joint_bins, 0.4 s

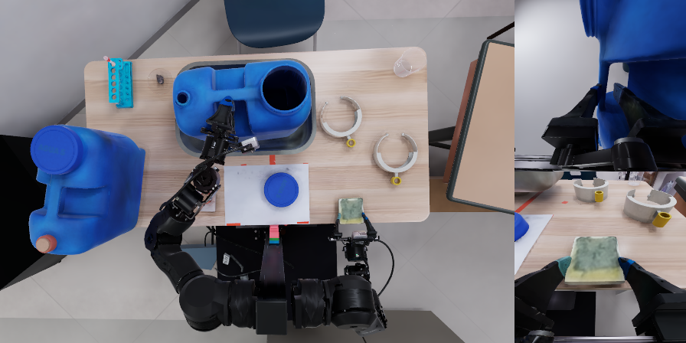R joints -33 24 -11 50 24 6 54, 120 -263 24, 93 0 -38, 1 -100 1, 72. L joints -42 -38 39 101 33 -23 24, 456 98 394, 95 -29 -8, -8 0 -100, 17. Camera 304 0 1214, -2 5 -100, -3 -100 -4

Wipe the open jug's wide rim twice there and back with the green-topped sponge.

90 140 139 192 136 115 103 84 130 128 129 127 130 131 127 0
